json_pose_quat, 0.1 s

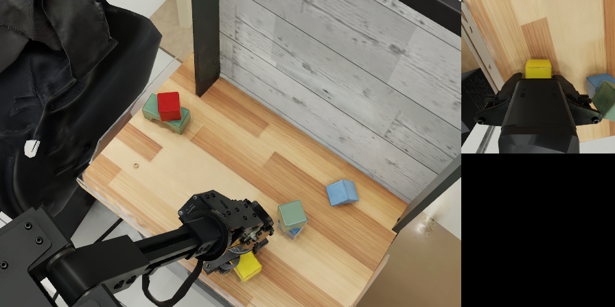R 214 -54 20, -1 0 -100, 94 -33 -1, 41. Camera 86 -132 764, 29 21 -93, 58 -82 0
{"arm": {"position": [0.214, -0.054, 0.020], "rotation": [0.002, -0.816, -0.579, 0.002], "gripper": 0.041}}

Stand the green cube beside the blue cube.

{"arm": {"position": [0.214, -0.056, 0.025], "rotation": [0.001, -0.818, -0.575, 0.001], "gripper": 0.042}}
